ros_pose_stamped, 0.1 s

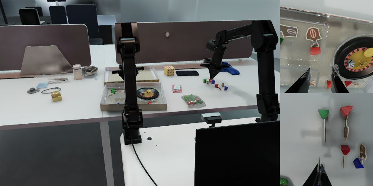R 377 -216 71, 2 9 -100, -6 -99 -9, 4. L 361 274 79, -4 -7 -100, 4 -100 7, 34. Camera -619 366 559, 87 -13 -48, -15 -99 0
right_pose: {position: {x: 0.3766, y: -0.2160, z: 0.0710}, orientation: {x: -0.998, y: 0.032, z: -0.009, w: 0.044}}
right_gripper: {position: 0.0042}
left_pose: {position: {x: 0.3611, y: 0.2744, z: 0.0794}, orientation: {x: 0.999, y: 0.017, z: -0.020, w: 0.036}}
left_gripper: {position: 0.0339}

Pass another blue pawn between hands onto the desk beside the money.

right_pose: {position: {x: 0.3725, y: -0.2193, z: 0.0652}, orientation: {x: -1.000, y: 0.020, z: 0.005, w: 0.024}}
right_gripper: {position: 0.0000}
left_pose: {position: {x: 0.3626, y: 0.2836, z: 0.0735}, orientation: {x: 0.999, y: 0.034, z: -0.016, w: 0.019}}
left_gripper: {position: 0.0340}
